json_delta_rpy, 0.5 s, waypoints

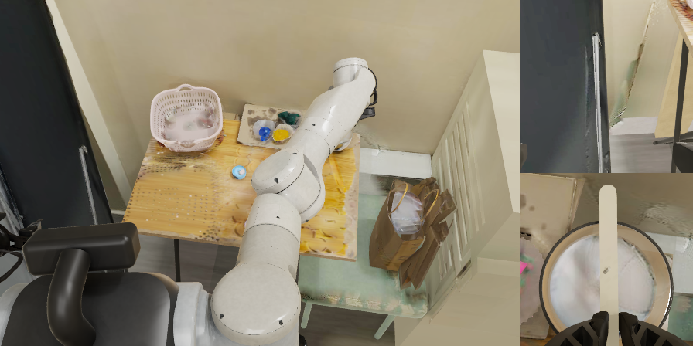R 605 -461 98, 33 -9 -94, -8 -99 6, 8. L 352 309 143, 78 -18 -60, -25 -97 -3, 82. Camera -191 -194 1077, 56 -4 -83, -7 -100 0

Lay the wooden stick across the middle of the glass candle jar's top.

{"right": {"position": {"x": -0.1, "y": -0.6, "z": 1.6}, "rotation": {"roll": 0.0, "pitch": 0.0, "yaw": 0.1}, "grip": 0.26}}
